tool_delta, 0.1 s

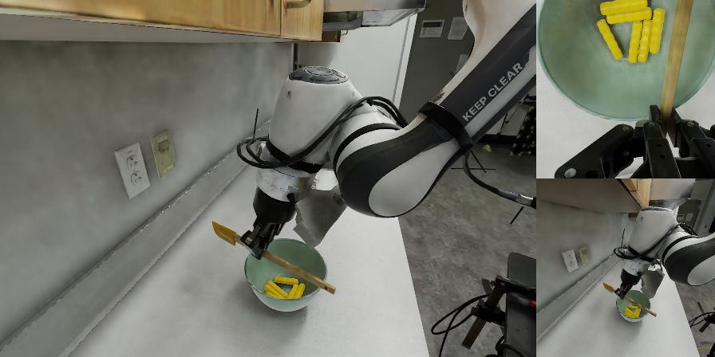R -21 360 394, -24 96 15, -57 -1 -82, 7. Camera 484, 0 45 89, 100 1 0

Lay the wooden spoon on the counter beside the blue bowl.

R502499496501503501493
